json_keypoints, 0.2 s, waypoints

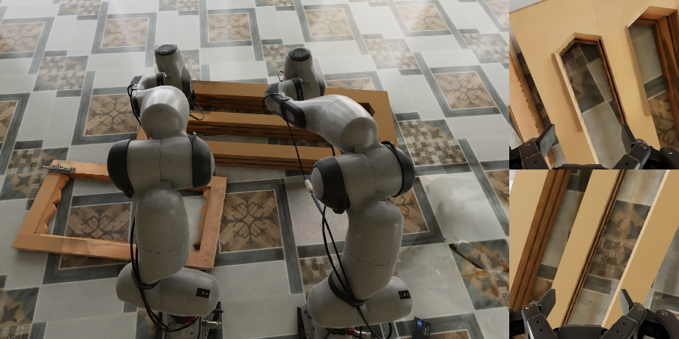R 703 -87 208, 13 -6 -99, -93 -35 -10, 89. L 672 335 191, 3 0 -100, 95 -31 3, 89. Camera -88 34 1187, 48 1 -88, 6 -100 2
{"right": {"points": [688.1, -80.6, 327.1, 754.2, -68.0, 213.8, 652.7, -106.6, 202.8]}, "left": {"points": [668.1, 334.7, 311.1, 723.7, 317.5, 192.9, 620.3, 351.5, 189.4]}}

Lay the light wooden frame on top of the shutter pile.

{"right": {"points": [660.5, -65.7, 287.7, 721.4, -49.8, 171.8, 622.1, -94.5, 164.9]}, "left": {"points": [636.3, 357.0, 277.0, 687.2, 336.8, 157.1, 587.2, 380.5, 157.0]}}
